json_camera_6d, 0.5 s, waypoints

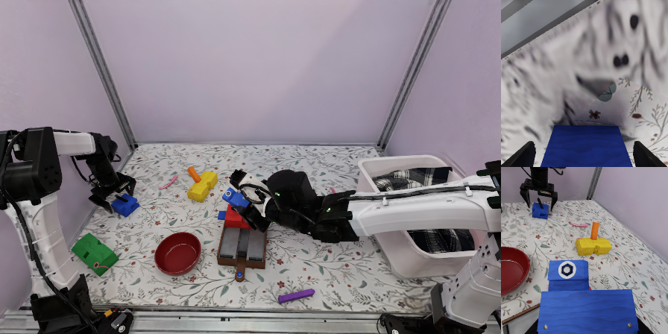R -15 84 605, -65 -10 75, 57 -72 40, 60. L -455 121 827, 1 75 66, 46 -59 67, 86. Camera 649, -1 -77 -64
{"right": {"position": [-0.015, 0.084, 0.605], "rotation": [-0.504, -0.688, -0.521, 0.570, -0.719, 0.398], "gripper": 0.060}, "left": {"position": [-0.455, 0.121, 0.827], "rotation": [-0.890, -0.291, 0.351, 0.456, -0.588, 0.668], "gripper": 0.086}}

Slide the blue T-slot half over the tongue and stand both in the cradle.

{"right": {"position": [-0.015, 0.084, 0.605], "rotation": [-0.504, -0.689, -0.522, 0.570, -0.719, 0.398], "gripper": 0.019}, "left": {"position": [-0.451, 0.120, 0.828], "rotation": [-0.886, -0.297, 0.355, 0.463, -0.587, 0.665], "gripper": 0.082}}
